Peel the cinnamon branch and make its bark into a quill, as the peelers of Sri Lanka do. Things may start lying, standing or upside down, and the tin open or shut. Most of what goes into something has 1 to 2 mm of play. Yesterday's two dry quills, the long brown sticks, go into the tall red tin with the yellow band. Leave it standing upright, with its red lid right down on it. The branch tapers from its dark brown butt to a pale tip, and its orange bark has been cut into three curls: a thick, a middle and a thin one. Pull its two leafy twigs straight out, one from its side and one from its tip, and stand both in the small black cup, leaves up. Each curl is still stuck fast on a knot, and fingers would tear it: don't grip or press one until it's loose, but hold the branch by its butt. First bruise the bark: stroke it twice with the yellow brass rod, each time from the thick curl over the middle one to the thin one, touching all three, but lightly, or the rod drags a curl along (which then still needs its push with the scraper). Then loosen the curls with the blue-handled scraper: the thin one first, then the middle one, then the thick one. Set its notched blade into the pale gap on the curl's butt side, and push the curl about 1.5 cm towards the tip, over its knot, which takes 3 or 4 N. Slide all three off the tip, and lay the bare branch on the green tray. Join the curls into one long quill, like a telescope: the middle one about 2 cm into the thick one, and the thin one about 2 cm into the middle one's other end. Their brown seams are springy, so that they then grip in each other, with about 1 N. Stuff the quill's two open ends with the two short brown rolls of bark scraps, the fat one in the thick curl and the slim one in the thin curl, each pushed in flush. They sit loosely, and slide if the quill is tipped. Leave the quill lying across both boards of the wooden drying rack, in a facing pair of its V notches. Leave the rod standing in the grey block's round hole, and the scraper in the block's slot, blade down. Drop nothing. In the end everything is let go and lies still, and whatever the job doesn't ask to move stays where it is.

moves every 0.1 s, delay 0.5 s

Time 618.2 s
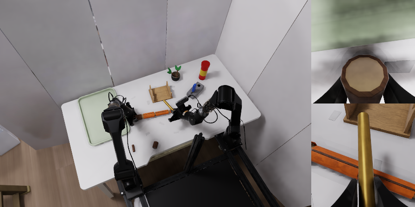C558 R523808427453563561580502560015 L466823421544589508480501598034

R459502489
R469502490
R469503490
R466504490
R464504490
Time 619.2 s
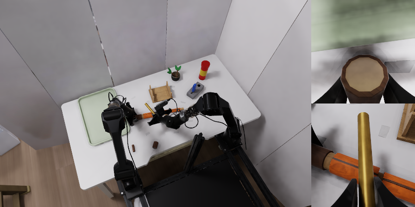C558 R491808420454564562581501559015 L466823421544589508480501598034

R515514503
R522510505
R524505506
R526499508
R527495509
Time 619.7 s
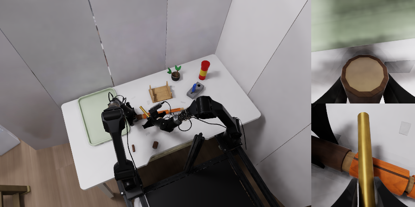C558 R485813418454565561580501559015 L466823421544589508480501598034

R527494509
R525493508
R524498507
R523504507
R523509508
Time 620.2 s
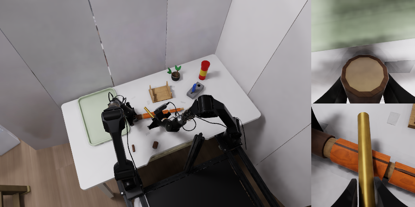C558 R492815419453564560579501561015 L466823421544589508480501598034

R523510508
R523507509
R525506508
R529504508
R531502508
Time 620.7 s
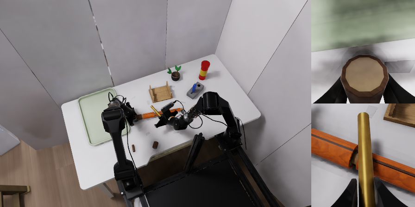C558 R503815421454565560580501560015 L466823421544589508480501598034

R531498508
R529495508
R528495508499502499490
R528496508
R526502507
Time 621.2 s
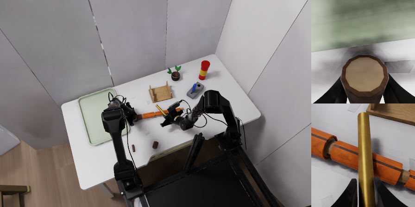C558 R512817423452563561579502561015 L466823421544589508480501598034

R525507507
R524510507
R524511508
R525508508
R525505507
